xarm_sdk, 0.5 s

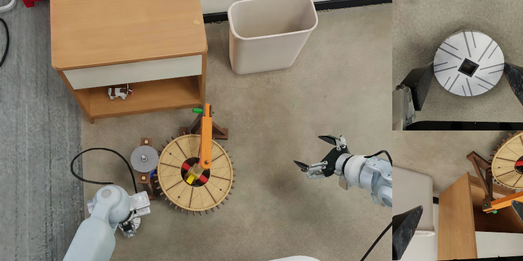R 392 -294 297, 59 40 -70, -56 83 0, 99. L 336 239 13, 0 0 -100, -99 -16 0, 73. Camera 97 64 1443, 33 -6 -94, -18 -98 0
right.set_servo_cartesian([392.5, -293.8, 297.0, 179.9, 45.6, -146.1])
right.set_gripper_position(830)
left.set_servo_cartesian([335.6, 238.7, 12.8, -179.8, -0.2, -81.0])
left.set_gripper_position(616)

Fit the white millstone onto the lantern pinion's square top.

right.set_servo_cartesian([392.6, -293.9, 296.9, 179.9, 45.6, -146.1])
right.set_gripper_position(842)
left.set_servo_cartesian([335.4, 239.9, 16.3, -179.8, -0.2, -80.8])
left.set_gripper_position(273)
